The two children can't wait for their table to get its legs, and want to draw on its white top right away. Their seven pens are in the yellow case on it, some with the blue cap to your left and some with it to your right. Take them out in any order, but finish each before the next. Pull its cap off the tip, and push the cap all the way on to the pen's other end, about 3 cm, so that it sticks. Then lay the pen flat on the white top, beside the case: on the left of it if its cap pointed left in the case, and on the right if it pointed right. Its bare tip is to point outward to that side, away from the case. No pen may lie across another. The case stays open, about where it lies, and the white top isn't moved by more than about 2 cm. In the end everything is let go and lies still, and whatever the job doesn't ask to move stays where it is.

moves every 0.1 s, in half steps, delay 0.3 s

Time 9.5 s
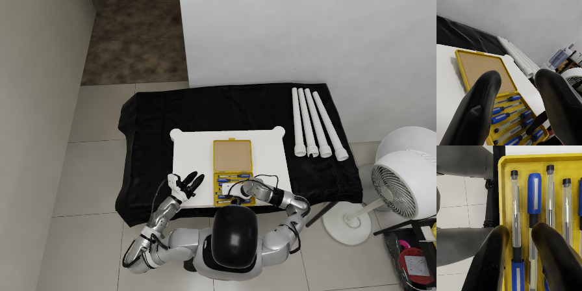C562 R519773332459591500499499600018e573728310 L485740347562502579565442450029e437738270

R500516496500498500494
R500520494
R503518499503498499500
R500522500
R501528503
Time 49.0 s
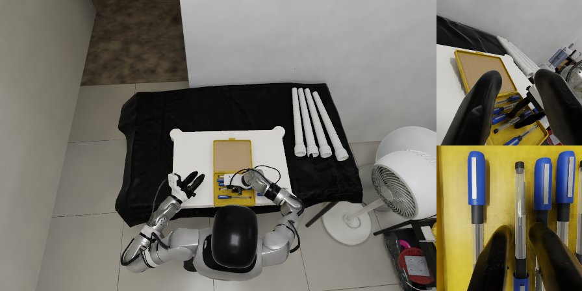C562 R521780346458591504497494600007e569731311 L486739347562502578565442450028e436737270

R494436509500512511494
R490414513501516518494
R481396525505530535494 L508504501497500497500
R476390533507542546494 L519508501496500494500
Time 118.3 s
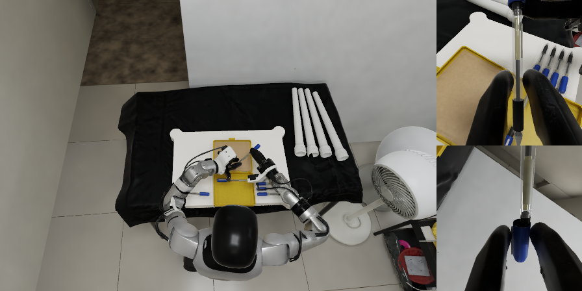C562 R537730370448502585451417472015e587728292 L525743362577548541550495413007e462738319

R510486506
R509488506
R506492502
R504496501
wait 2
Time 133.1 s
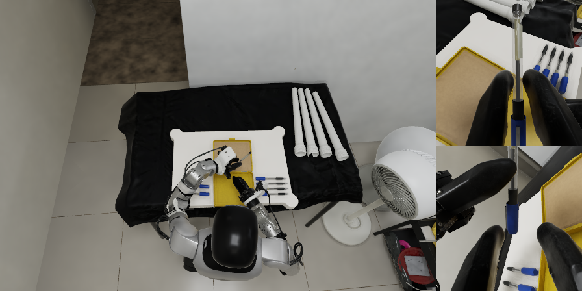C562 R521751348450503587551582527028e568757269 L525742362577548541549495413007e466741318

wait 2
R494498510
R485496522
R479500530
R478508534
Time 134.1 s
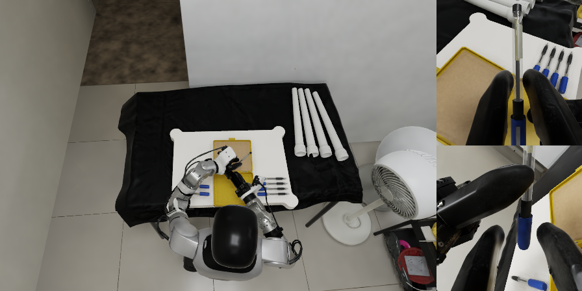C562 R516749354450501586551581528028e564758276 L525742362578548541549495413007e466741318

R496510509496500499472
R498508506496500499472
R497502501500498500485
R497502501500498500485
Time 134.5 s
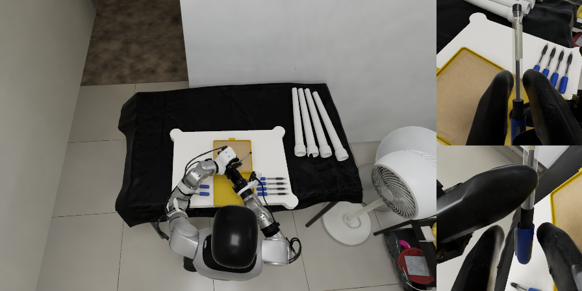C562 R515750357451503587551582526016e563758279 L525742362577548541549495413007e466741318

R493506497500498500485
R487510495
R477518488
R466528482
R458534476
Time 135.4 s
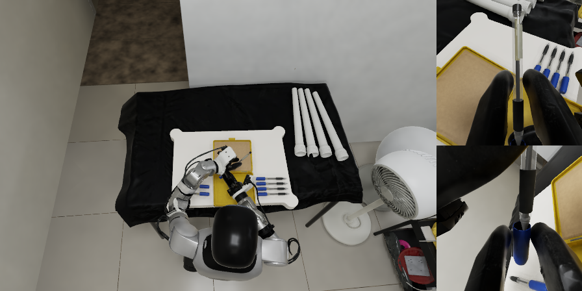C562 R508756353450503586551581527016e560760276 L525743362577548542550495413007e466741318

R546478467553498411490
R567458488564500390490
R574442510568500385490
R583428536573502383490
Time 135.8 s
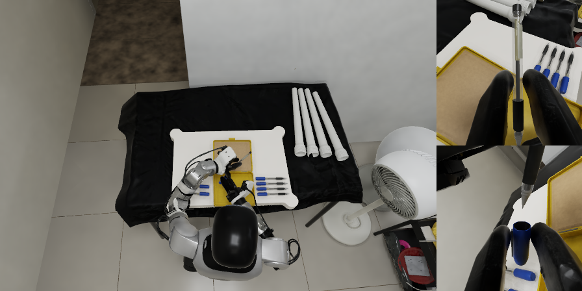C562 R514755348450504587577548542016e567756276 L525743362577548542550495413007e466741318

R591426547573502383490
R592424556573502383490
R591422558572504385490
R586432560573506383490
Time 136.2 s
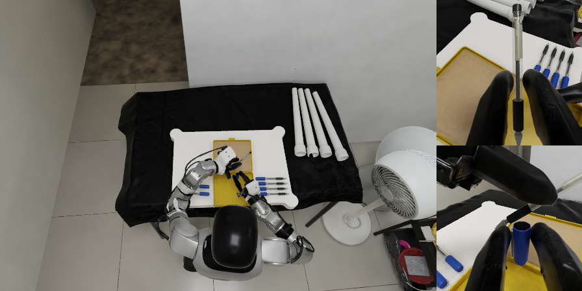C562 R526745353449503586584476550016e580745279 L525743362577548542550495413007e466741318

R576438559574504381490
R554452558575504379490
R538468556573504378490
R519486549568506385490
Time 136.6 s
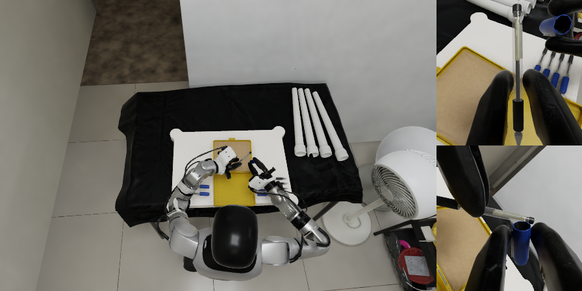C562 R540730363449500586533408520016e588731286 L525743362577548542550495413007e466741318

R509498542563506392490
R500506528549506416490
R497506518538506438490
R501504509522506466490
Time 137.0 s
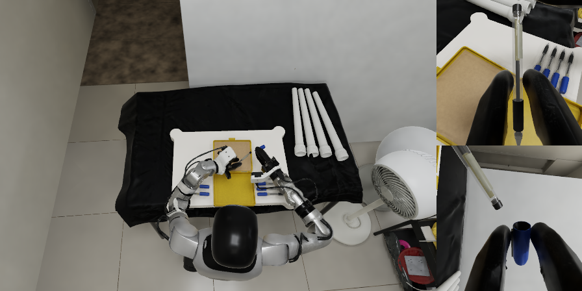C562 R539727370447501585469407481016e588726291 L525743362577548542550495413007e466741318

R499498504515506484490
R503490503508504497490
R507488505506504500490
R512488507504504500490
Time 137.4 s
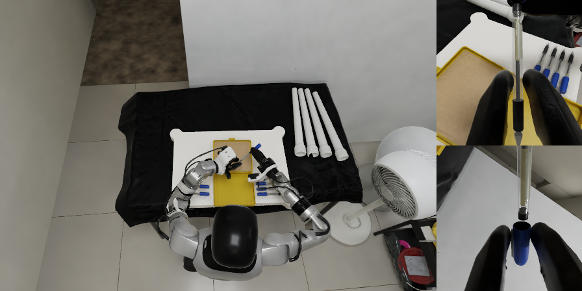C562 R537730370448502585450418472016e587726293 L525743362577548542550495413007e466741318

R512486507504504500490
R512486507504504500490
R512486507504504500490
R512486507504504500490
R510490506
R507492505
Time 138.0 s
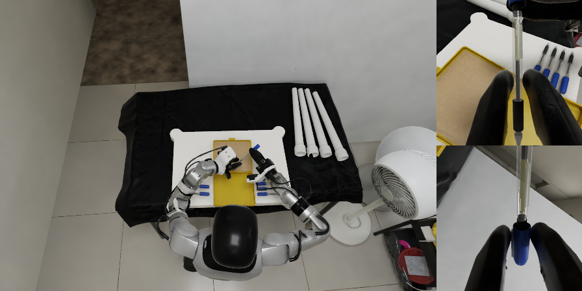C562 R536730370448502585450418471016e587727293 L525743362577548542550495413007e466741318

R504496501
hold
hold
hold
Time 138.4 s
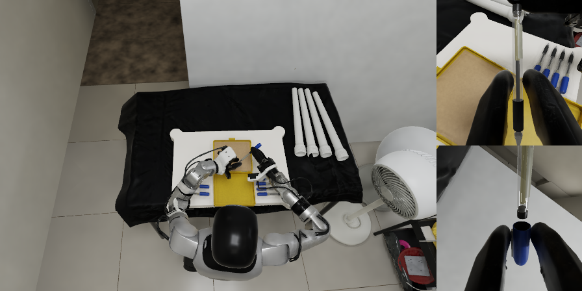C562 R538729371449501586450419471016e587727293 L525743362577548542550495413007e466741318

hold
R496504499499502502490
R494508498498502506490
R493510497
R490512494
R490510494
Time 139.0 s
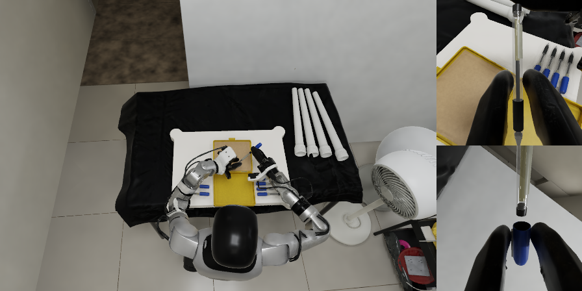C562 R538729371450500587450419471016e587727293 L525743362577548542550495413007e466741318

R488512493
R487514495
R486516492
R488514493
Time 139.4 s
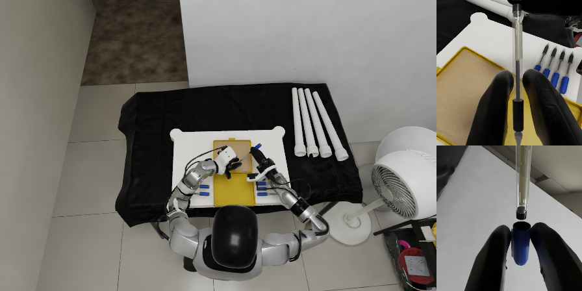C562 R537729370451499587451418471016e586728293 L525743362577548542550495413007e466741318

R491510494
R493510497
R493510497
R493510497
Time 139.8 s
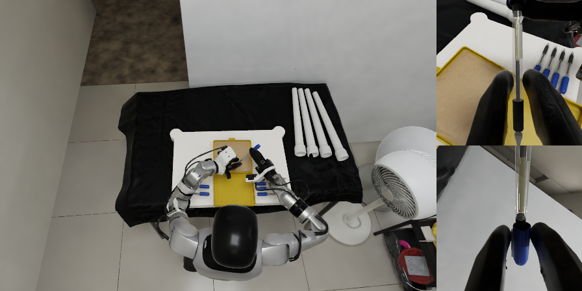C562 R536730370451499587451418471016e586728293 L525743362577548542550495413007e466741318

R494510498
R496508499
R496504499
hold
hold
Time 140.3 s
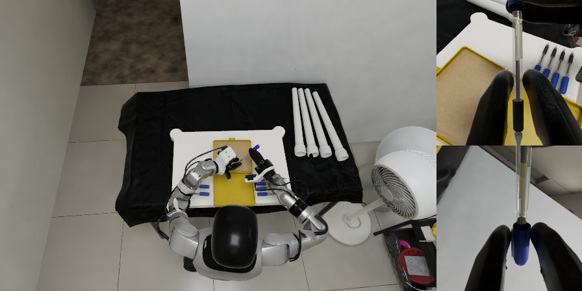C562 R536731370450500587451418472016e586729293 L525743362577548542550495413007e466741318

hold
hold
R493506495
R489510491
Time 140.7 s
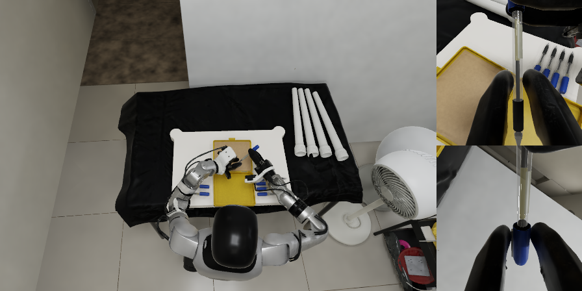C562 R535731369450500587451417472016e586729293 L525743362577548542550495413007e466741318

R481514488
R476518486
R470522484
R472522484
R477518487
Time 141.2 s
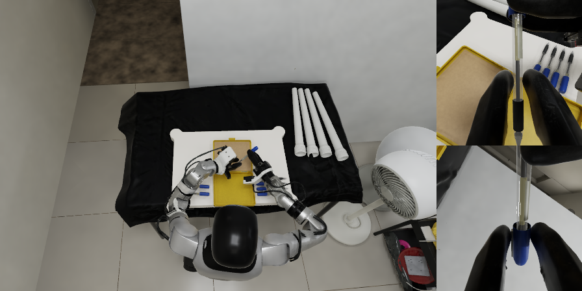C562 R533733368451499587451417472016e585731293 L525743362577548542550495414007e466741318

R479516487
R489508491
R497502497
R497504497
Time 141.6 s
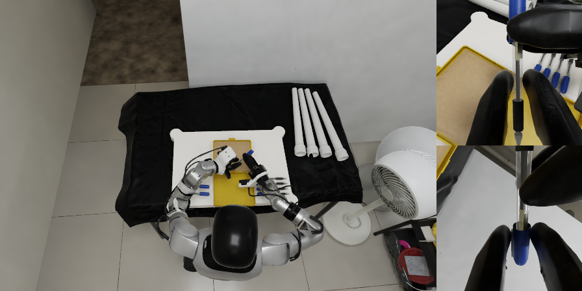C562 R530736366452499587451417472016e584734293 L525743362577548542550495414007e466741318

R497504497
R496502499
R496502499
R496502499
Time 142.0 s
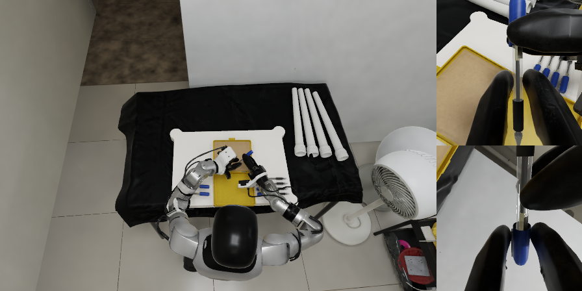C562 R530736366451499587451418472016e584734293 L525743362577548542550495413007e466741318

R496502499
R496502499
R496502499
hold
hold
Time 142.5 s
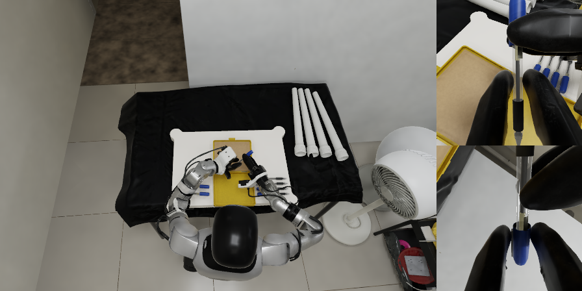C562 R530736366451499587451418472016e584734293 L525743362577548542550495414007e466741318

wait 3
R500500500500500500514
R502498501500500500514
R512496487500500500511
R531488478504504501500 L496506499
R540488460504506501500 L481510499497502507493
R543484453506506502500 L467512497500506511493
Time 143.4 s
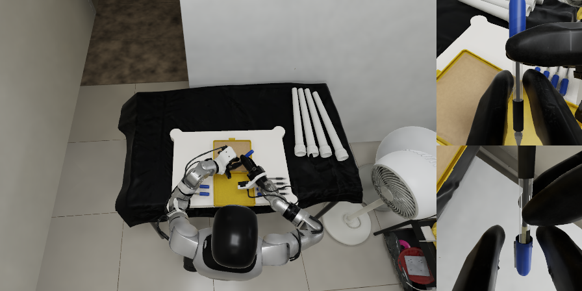C562 R529737364448502585450418472028e585733290 L526742362578547542549495413007e466741318

R541480452507506503500 L443518497501512518493
R537480457507504505500 L432522492504518521493
R531480465507504505500 L406536492505522530493
R528484474506506502500 L393544492505526536493
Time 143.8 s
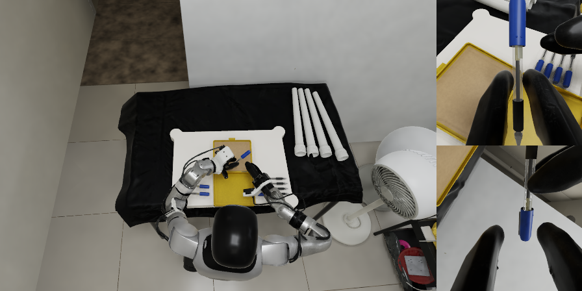C562 R535738356449503586450418473028e589729284 L520743362576551540547499412007e460738317

R518486488506506502500 L386552495508528540493
R513488499506506502500 L389556496508530540493
R511490504504506501500 L398566496508528538493
R513494505503506499500 L401572499508526538493
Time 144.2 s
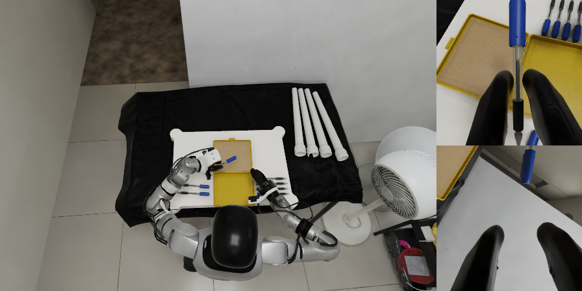C562 R538736350448501586451417472028e591725279 L503749361569565531532511406007e447732312

R513496505503506499500 L409584500508522533493
R513496505503506499500 L416594501510518530493
R511496504 L433590501506512522493
R507498503 L447582502506508517493
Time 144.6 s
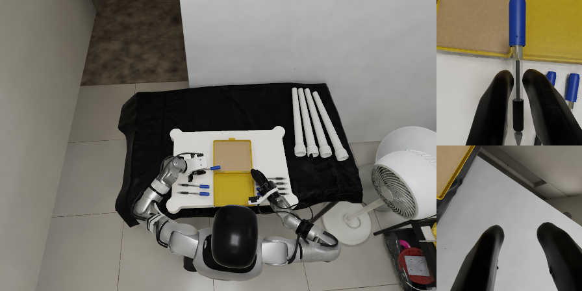C562 R538736350449500586452417471028e591724278 L485764359557579523510521403007e441729307

R504500501 L465558505504504512493
L473544502501500509493
L480524501
L487514501
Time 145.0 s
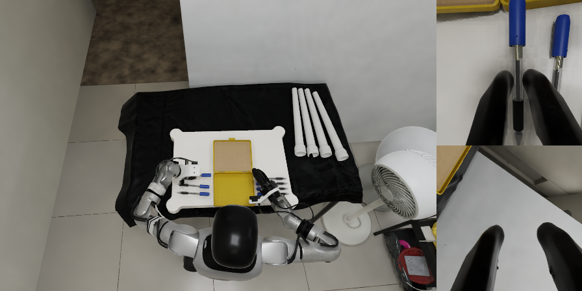C562 R539735350450499587451418471028e591724278 L479776359552583521502524403007e441731306

L488508502
L488506502
L488504502500496500514
L489502500500496500511
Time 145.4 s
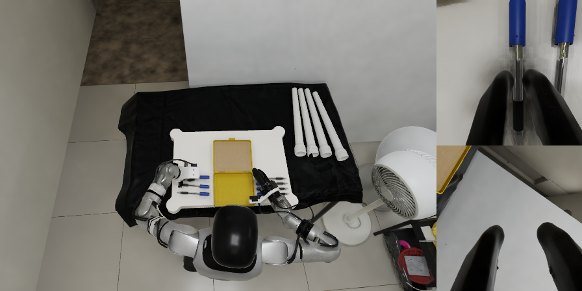C562 R539735350450499587451418471028e591724278 L478779359551584521501524403007e442732306

L491502501500498500508
L494498504
L495498502
hold
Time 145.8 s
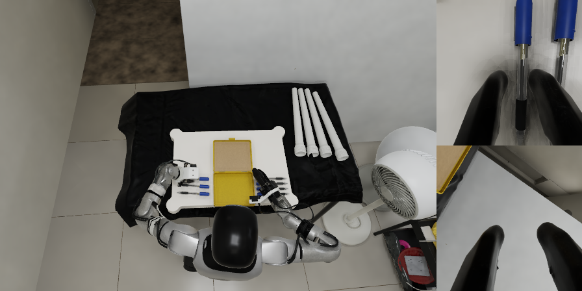C562 R539735350450499587451418471028e591724278 L477779359550584521502524403017e442732305

hold
hold
hold
hold
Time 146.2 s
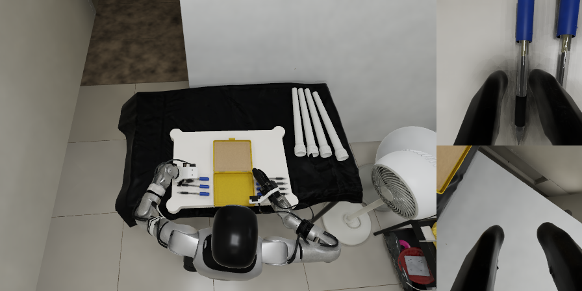C562 R539735351450500587451418471028e591724278 L477779359550584522502524403017e441732305

L502480501
L502460501
L498438499
L500426496
L496424490
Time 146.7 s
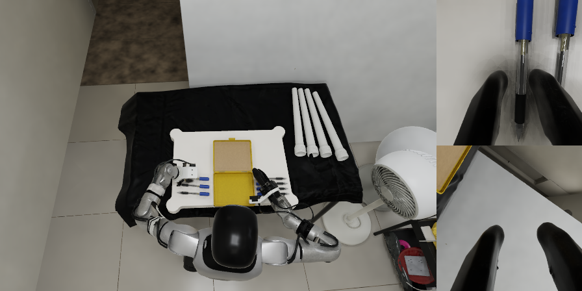C562 R539735351450500587451418471028e591724278 L476775359549584522502524403017e440730305

L491426485
L491436485
L493448486
L497470490
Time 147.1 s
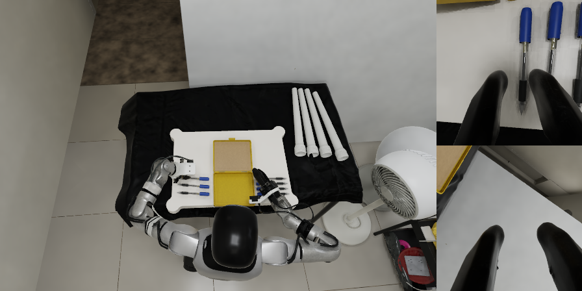C562 R539735351450499587451418471028e591724278 L473763358549585522502524403017e437724303

L500488496
L503498499
hold
hold
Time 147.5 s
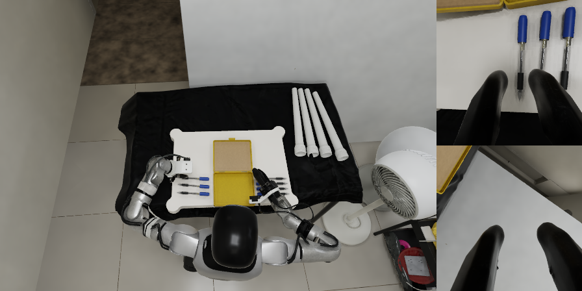C562 R539735351450499587451418471028e591724278 L473758356549584522501524403017e436721302

hold
hold
hold
hold
hold
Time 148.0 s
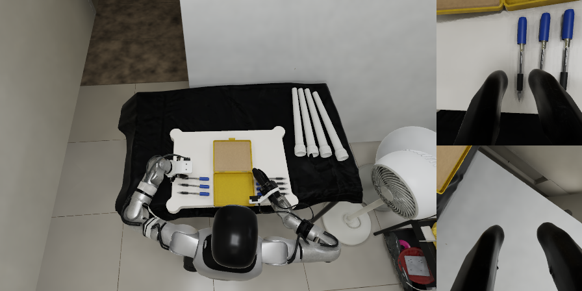C562 R539735351450499587451418471028e591724278 L473758356550584522502524403017e436721302

hold
hold
hold
hold
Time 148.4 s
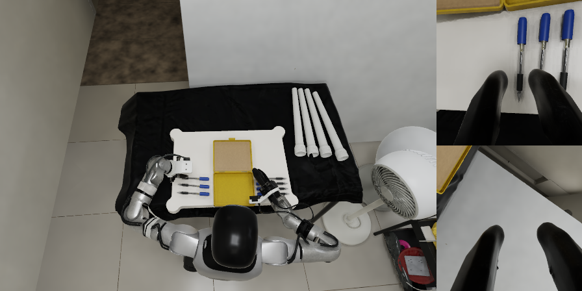C562 R539735351450499587451418471028e591724278 L473758356550584522502524403017e436721302

hold
hold
hold
hold
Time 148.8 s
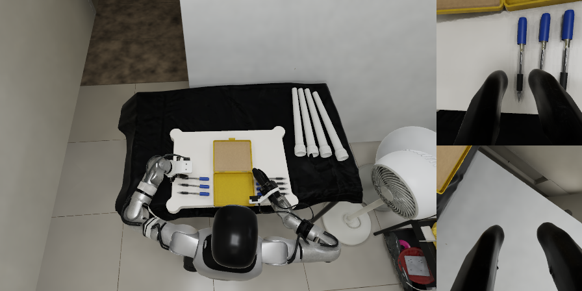C562 R539735351450499587451418471028e591724278 L473758356550584522502524403017e436721302

done
